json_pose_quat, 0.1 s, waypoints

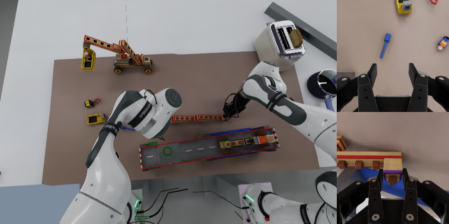R 491 -221 50, -49 32 -81, 0 -93 -36, 37. L 481 281 159, -1 50 -87, 100 2 0, 57. Camera 324 140 934, 23 -2 -97, -5 -100 1
{"right": {"position": [0.491, -0.221, 0.050], "rotation": [0.179, -0.950, -0.049, 0.251], "gripper": 0.037}, "left": {"position": [0.481, 0.281, 0.159], "rotation": [0.184, -0.677, -0.690, -0.182], "gripper": 0.057}}

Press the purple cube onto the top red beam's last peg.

{"right": {"position": [0.491, -0.221, 0.052], "gripper": 0.056}, "left": {"position": [0.481, 0.281, 0.160], "rotation": [0.183, -0.675, -0.692, -0.181]}}
